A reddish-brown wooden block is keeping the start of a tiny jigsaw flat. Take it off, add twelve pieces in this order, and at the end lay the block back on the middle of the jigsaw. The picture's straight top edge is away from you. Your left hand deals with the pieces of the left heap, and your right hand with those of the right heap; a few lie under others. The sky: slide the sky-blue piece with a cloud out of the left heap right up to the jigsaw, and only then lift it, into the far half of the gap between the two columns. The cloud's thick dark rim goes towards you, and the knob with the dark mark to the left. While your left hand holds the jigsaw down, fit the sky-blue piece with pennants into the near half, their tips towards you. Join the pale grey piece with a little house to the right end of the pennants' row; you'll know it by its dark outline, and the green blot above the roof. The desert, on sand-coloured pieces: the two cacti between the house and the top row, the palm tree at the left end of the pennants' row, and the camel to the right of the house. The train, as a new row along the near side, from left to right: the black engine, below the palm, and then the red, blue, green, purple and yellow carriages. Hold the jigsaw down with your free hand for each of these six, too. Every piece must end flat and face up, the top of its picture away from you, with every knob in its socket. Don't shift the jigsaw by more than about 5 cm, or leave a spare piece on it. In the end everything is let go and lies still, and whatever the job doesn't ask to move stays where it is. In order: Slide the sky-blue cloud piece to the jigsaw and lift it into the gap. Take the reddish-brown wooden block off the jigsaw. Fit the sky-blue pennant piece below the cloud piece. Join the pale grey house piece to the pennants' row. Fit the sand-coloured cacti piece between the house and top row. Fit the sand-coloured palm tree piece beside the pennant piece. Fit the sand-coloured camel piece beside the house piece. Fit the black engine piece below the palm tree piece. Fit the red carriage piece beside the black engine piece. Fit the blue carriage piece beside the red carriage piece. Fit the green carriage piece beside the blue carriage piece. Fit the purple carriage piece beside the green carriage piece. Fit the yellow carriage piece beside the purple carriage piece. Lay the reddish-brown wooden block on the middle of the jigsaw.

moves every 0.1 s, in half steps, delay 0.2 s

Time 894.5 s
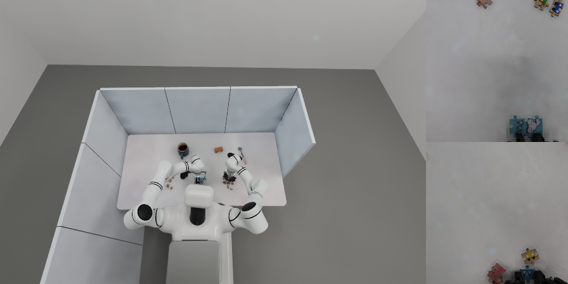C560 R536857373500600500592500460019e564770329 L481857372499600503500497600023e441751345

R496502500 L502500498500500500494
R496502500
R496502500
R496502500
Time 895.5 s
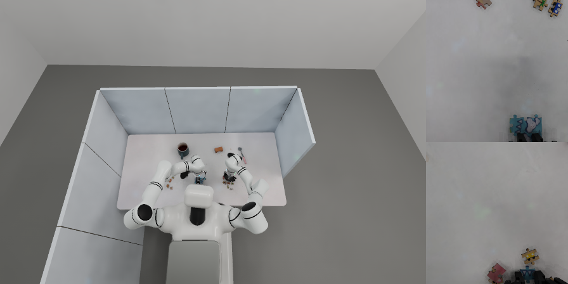C560 R536857373500600500592500460019e564770329 L482856372499600501501499600010e442751345

R496502500 L504506498
R496502500 L504504500
R496502500
R496502500 L502502500
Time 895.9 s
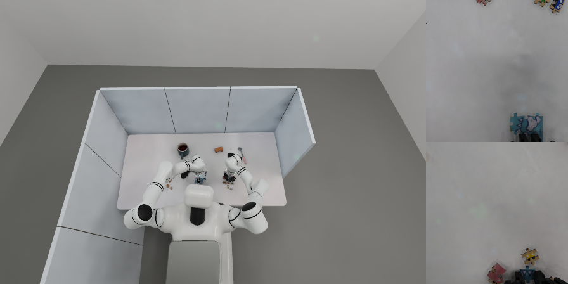C560 R536857373500600500592500460019e564770329 L482857372499600501501499600009e443751344

R496502500
R496502500
R496502500
R496502500
R496502500
R496502500
R496502500
R496502500
R496502500
R496502500
R496502500
R496502500
R496488500 L500494500
R496476500 L500488500
R488464497500494500500 L498482502497516494492
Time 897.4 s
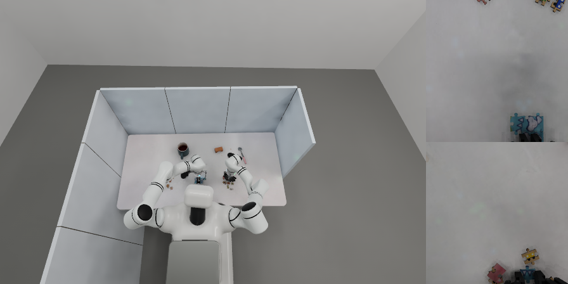C560 R535857373500600500592500460019e564770329 L482857372500600501501499600009e442751345

R477458494500488500500 L492480505497532488492
R438466484500480500500 L487488511500556478500
R409478473500472500500 L485492514501576470500
R376492464500466502500 L477496514507578465500
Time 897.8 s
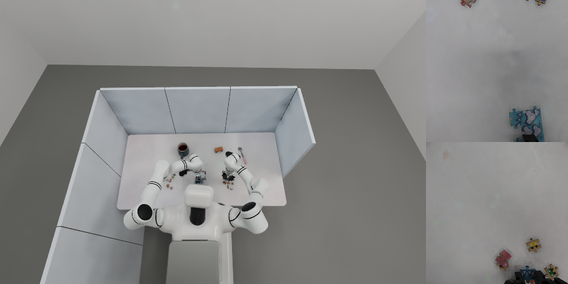C560 R530850371500600500594500467019e561769331 L484854371510599497529500596000e435751345

R368502461500468500500 L479498512510578463500
R376506462500468500500 L479500510515574464500
R388506469502468502500 L483502510519570464500
R430504481500476500500 L486506505512546475500
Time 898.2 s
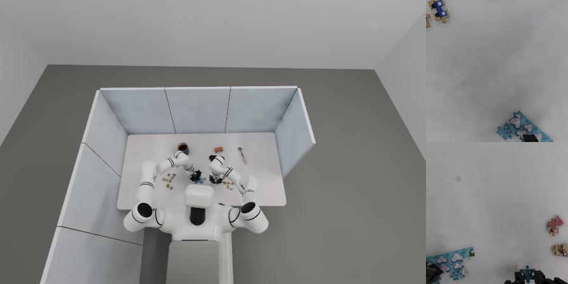C560 R505850363500600500599500489019e549769333 L482854373534594492578477559000e422755344

R463500490500486500500e482480520 L488508499505524485500
R488500497e502478522 L499508492501512492500
R496496504 L497512494
R500498504 L500510496
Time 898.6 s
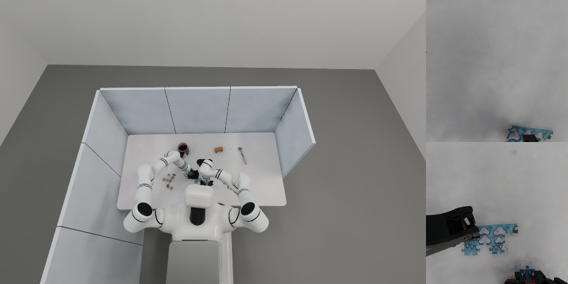C560 R496851360500600500600500501019e542767335 L480855374544589489585462536000e420758342

L502508496
Re508484515 L502504498
Re508480519 L500504500
R501496508
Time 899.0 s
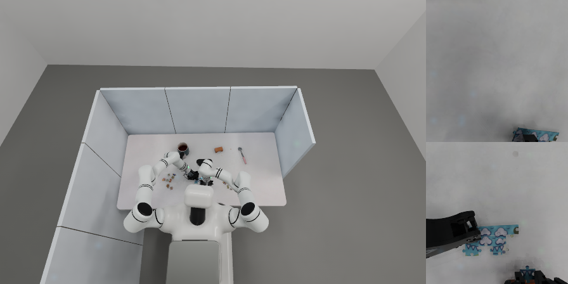C560 R496851360500600500600500501019e542766337 L480857374544589488585462536000e421759341

R500500502 L496502498
R502500498 L496502498
L496502498
L496502498
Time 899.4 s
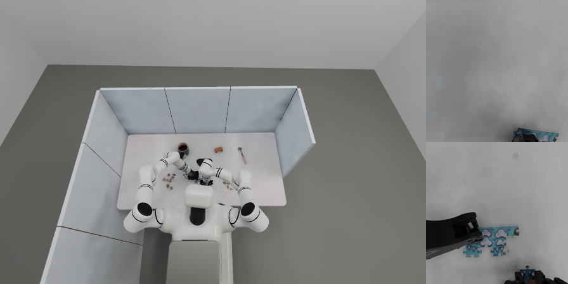C560 R496850361500600500600500501019e543764338 L480857374545589488585462537000e421759341

L496502498
L496502498
L496502498
L496502498
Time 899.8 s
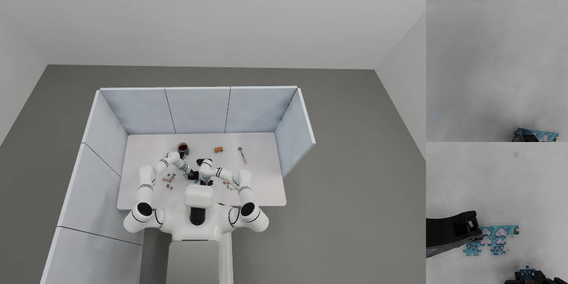C560 R496850361500600500600500501019e543764339 L480857374545589488585462536000e421759341

L496502498
L496502498
L496502498
L496502498
L496502498
R490502503 L496502498
R483504508 L496502498
R463506512 L496502498
R451508515 L496502498
R443510516502498502500e442474508 L496502498
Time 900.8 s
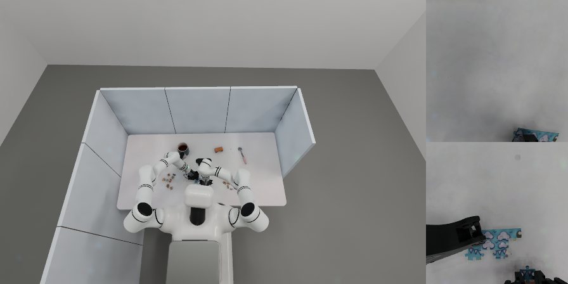C560 R493851363501600500600499500019e539762339 L480857374545589488585462536000e421759341

R445514515e440470504 L496502498
R457512514 L496502498
R469510507502500500500 L496502498
R482510500 L496502498
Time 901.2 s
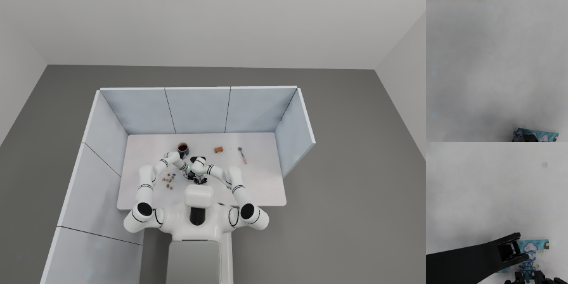C560 R484854367500600501600500500019e529758340 L480857374545589488585462536000e421759341

R491510495 L496502498
R497508494 L496502498
R498506496e501490506 L496502498
R500506498e501488508 L496502498
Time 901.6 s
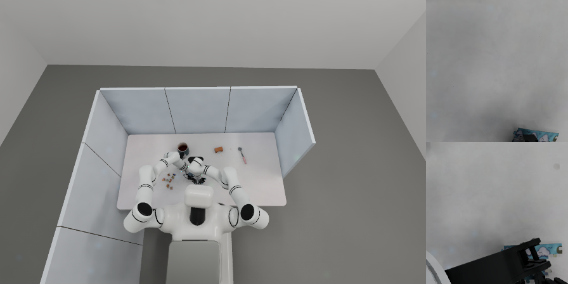C560 R482855367500600502600500500019e524757339 L480857374545589488585462536000e421759341

R496500502 L496502498
L496502498
L496502498
L496502498
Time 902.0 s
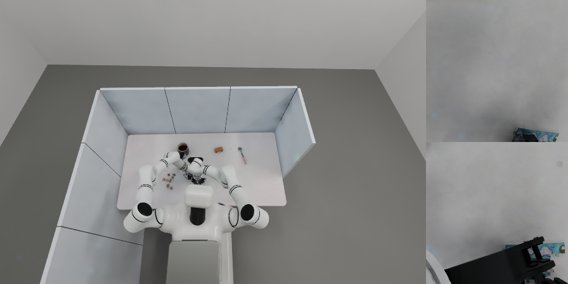C560 R481856367500600502600500500019e524756340 L480857374545589488585462536000e421759341

L496502498
L496502498
L496502498
L496502498
L496502498
L496502498
L496502498
L496502498
L496502498
L496502498
L496502498
R502500502 L496502498
R502500504 L496502498
L496502498
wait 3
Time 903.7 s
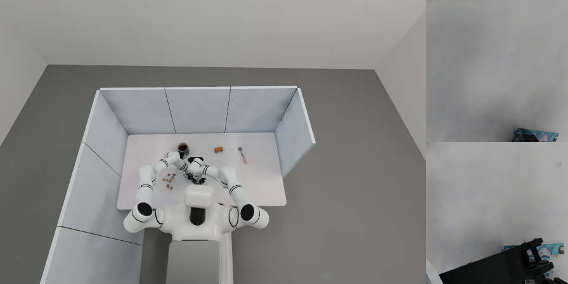C560 R482856367501600502600499500019e524756340 L480857374545589488585462536000e421759341

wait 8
R500500500500500500514
hold
R500500500500500500496
R502500498500500500489
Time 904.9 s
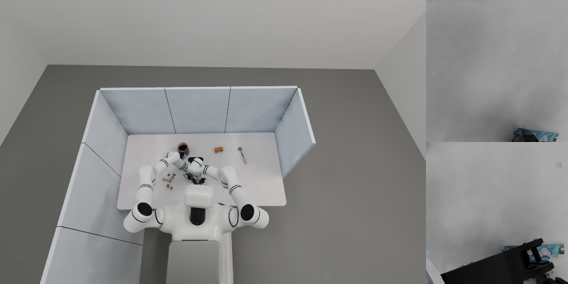C560 R482856367500600502600500500031e524756340 L480857374545589488585462536000e421759341

R502500498500500500493
R504502500
hold
hold
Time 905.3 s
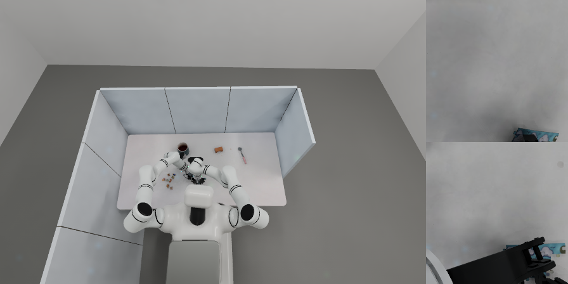C560 R482856367500600502600500500021e524756340 L480857374545589488585462536000e421759341

R500496498
R500494500
R502498502498500500492
R502500500496502500492
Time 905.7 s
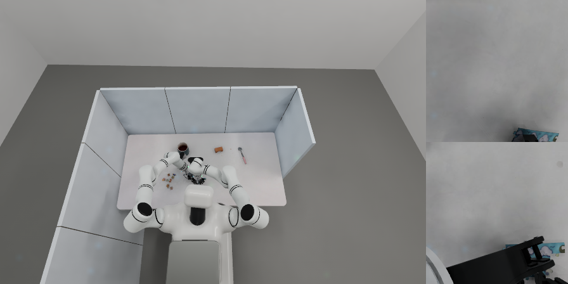C560 R481856367500600502600500501021e524756340 L480857374545589488585462536000e421759341

R498502500498502500495
R494506499
R494504497
R496502496e499488506
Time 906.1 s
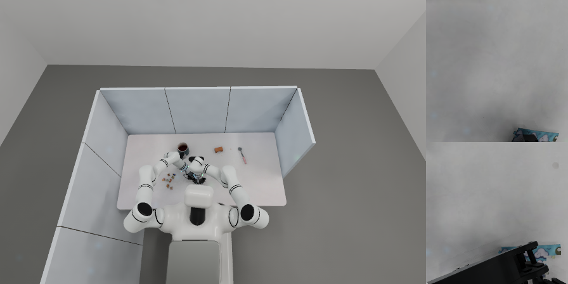C560 R483856367501600501600499500013e524755340 L480857374545589488585462536000e421759341

R496502498e499488506
R494500503
R496500500
hold
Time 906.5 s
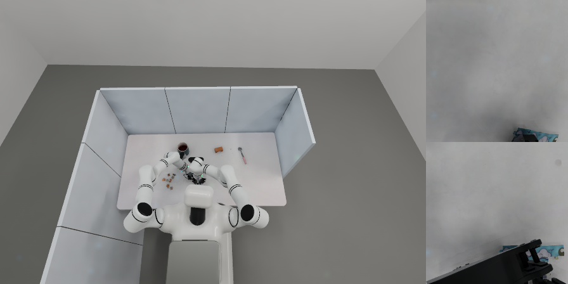C560 R482857367501600500600499500013e523754340 L480857374545589488585462536000e421759341

hold
hold
hold
hold
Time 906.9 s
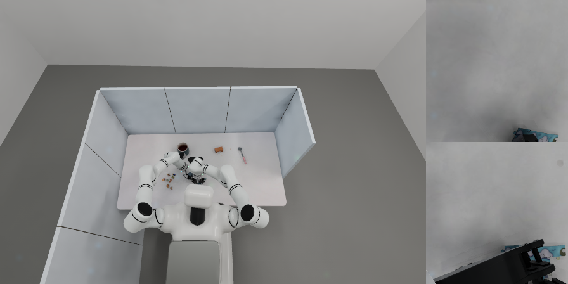C560 R482857367500600500600500500013e524754341 L480857374545589488585462536000e421759341

hold
hold
hold
hold
hold
hold
R500502500
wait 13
R500490500
R500478500
R514466501500498500507 L496490498
R528460499500496500507 L496478498
R568468493500494500500 L486464501499492506525
R599476488500492500500 L472460503497484512525
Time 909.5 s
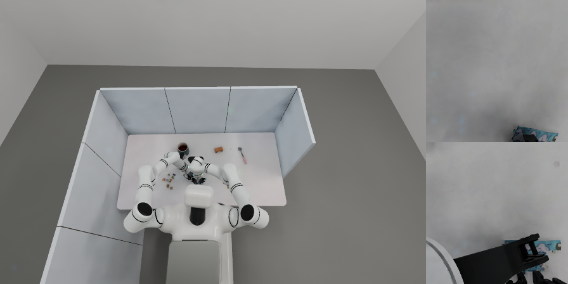C560 R483851365499600500600501502019e531752343 L480855373545589488585462537000e419758342

R629492485500492498500e632498509 L436466502494474521519
R635500483502492498500 L406476501493462529500
R639506480500494498500 L381488500493458533500
R639510480500494500500 L375496498495456531500
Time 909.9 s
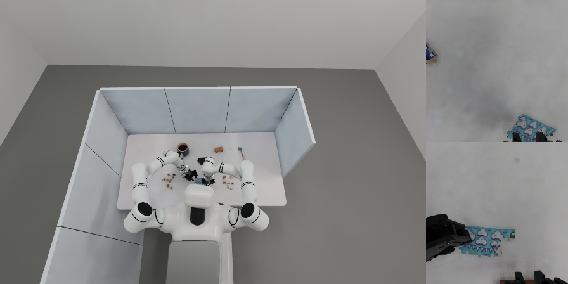C560 R508848360499600500599501511019e557752344 L467849372531595492578480560025e408752342

R625512482502494498500e610506451 L371504497499454530500
R609512483500494498500e589506449 L373506494501456530500
R567508487 L387506497501456528500e462494480
R538504496500500500500 L401504496503456528500e472502483
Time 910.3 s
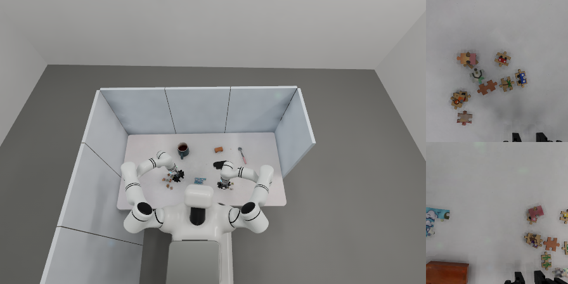C560 R529850356500600500598500518019e574752338 L445850371514599497558494581025e399747340

R510500501 L439504494504470518500
R504500502 L468500497503484510500
L486498499501492506500
L494498499
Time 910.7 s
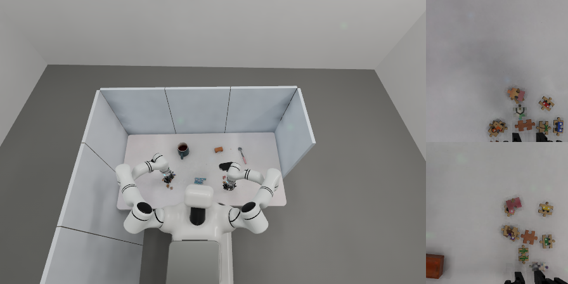C560 R534851355500600499598500517019e580752335 L432851370501600500537499593025e395747337

hold
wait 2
R499504508 L492504503
R497508514 L486508505
R494512523 L479514506
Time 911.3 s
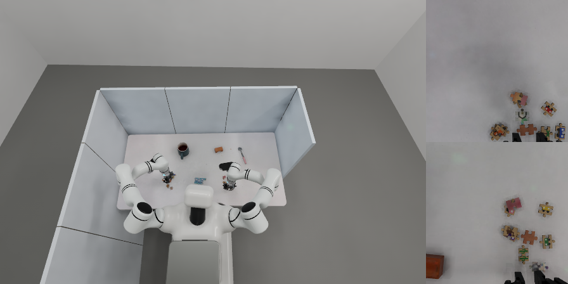C560 R535851356500600500598500518019e580752335 L430851371500600500537500593025e395747337

R491516527 L477520506
R490516521 L480520504
R489514513 L488518501
R493512507 L496514500
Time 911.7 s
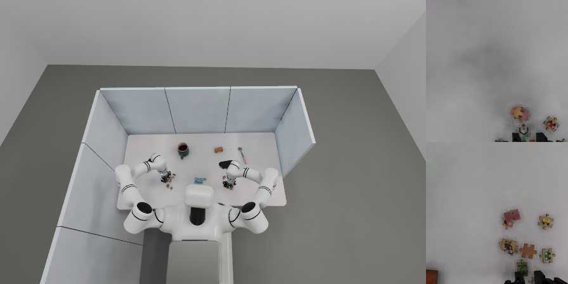C560 R534854361500600500598500517019e577753336 L425854372499600500537500593025e394748337

R496510500 L500512498
R498508498 L504510498
R498508500 L502508498
R500506498 L502506500
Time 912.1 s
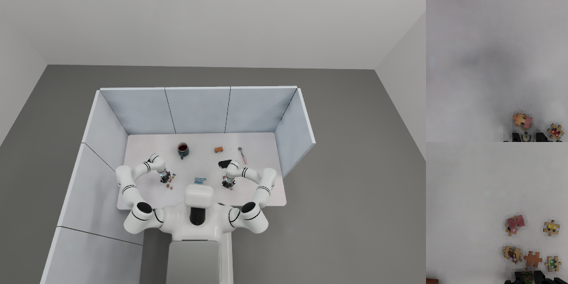C560 R533856362500600500598500518019e576754336 L425856372500600500537500593025e395749336

R500504498
hold
hold
hold
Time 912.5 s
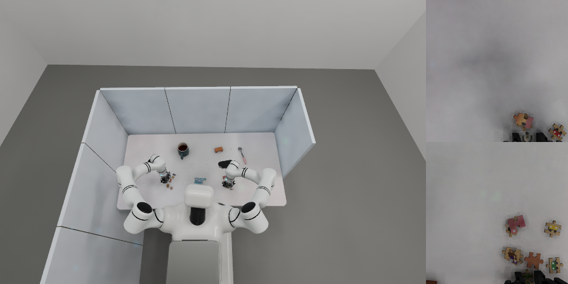C560 R533857362500600500598500518019e576755336 L425857372500600500537500593025e395750336

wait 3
R500502498500500500495 L500502500500500500495
R500504498500500500495 L500504500500500500495
R498504498
R496502498
R496502498
R496502498
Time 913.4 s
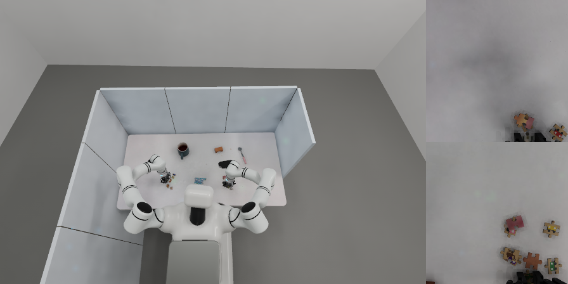C560 R534857362500600500598500518015e576755336 L425857372500600500537500593021e395750336

R496502498
R496502498
R496502498
R496502498
R496502498
R496502498
R496502498500500500495 L500502502500500500494
R496502498500500500495 L500502502500500500494
R496502498 L500500500
R496502498500500502505
R496502498
R496502498 L500500500500500500506
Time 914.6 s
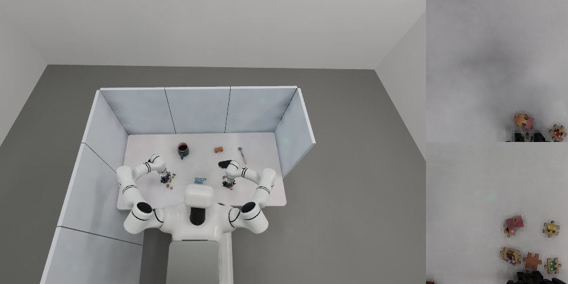C560 R534857362500600500598499518014e575755336 L425857372500600500537500593019e395749336

R496502498
R496502498
R496502498
R496502498
R496502498
R496502498
R496502498
R496502498 L500488500
R496502498 L500476500
R496502498 L510462503500484500500
R496502498 L523456506502468500500
R496502498 L561462506502442500500
R496502498 L591470505502420500500
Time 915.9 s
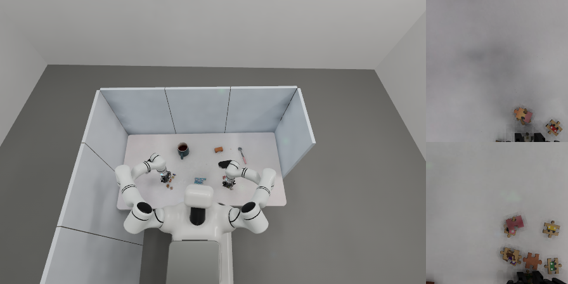C560 R534857362500600500598499518014e576755336 L428852372500600500525500597019e396748338

R496502498 L627484504502418496500
R496502498 L637494501500418498500
R496502498 L641500500500416498500
R496502498 L645504500500416498500e622532512
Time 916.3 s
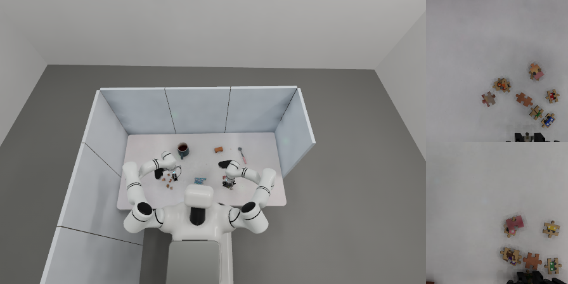C560 R534857362500600500598499518014e576755336 L448848374500600501459499591019e409750342

R496502498 L642508498500418498500e629528501
R496502498 L642514490500418498500
R496502498 L628512491500418496500
R496502498 L614510493500420496500
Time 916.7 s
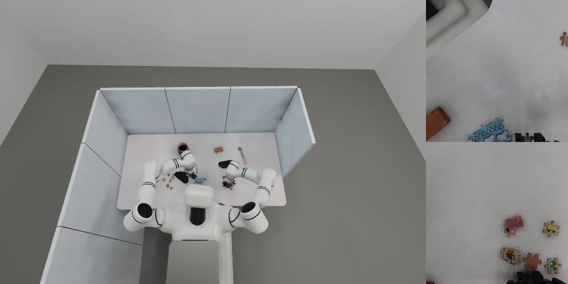C560 R534857362500600500598499518014e576755336 L476849375500600502410499544019e433754344

R496502498 L572504495500446498500
R496502498 L541502492500472500500
R496502498 L514500497500486500500
R496502498 L510498497
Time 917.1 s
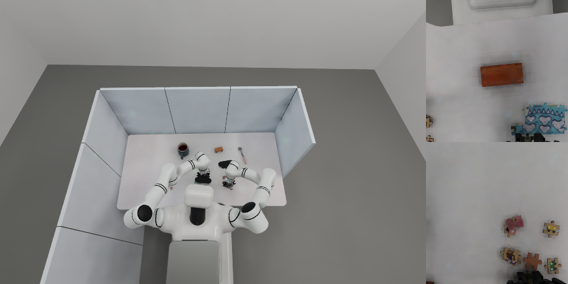C560 R534857362500600500598499518014e576755336 L491851375500600503400500502019e451752341

R496502498
R496502498
R496502498
R496502498
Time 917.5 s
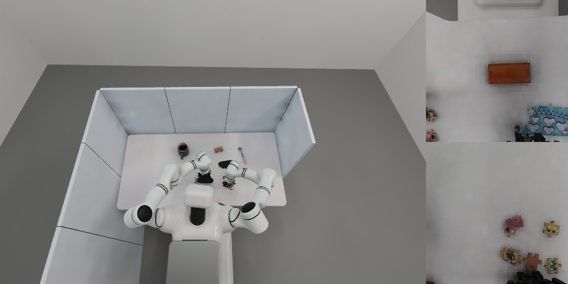C560 R534857362500600500598499518014e576755336 L492851375500600503400500501019e453752341

R496502498
R496502498
R496502498
R496502498
R496502498 L499504490498502500500
R496502498 L498508478
R496502498 L495514466496506502500
